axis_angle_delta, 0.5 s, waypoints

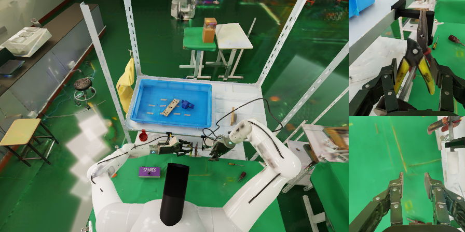R 420 -234 266, 12 22 -97, 97 -21 8, 33. L 514 -108 223, 30 -90 -31, -95 -31 -5, 52. Camera -117 1 1281, 65 1 -76, 4 -100 3

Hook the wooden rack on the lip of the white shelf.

right position: 7.3 -5.8 4.7; rotation: -0.07 -0.16 -0.98 35.5; gripper: 4.0
left position: -0.1 0.1 0.3; rotation: 0.94 -0.34 -0.05 0.4; gripper: 6.6
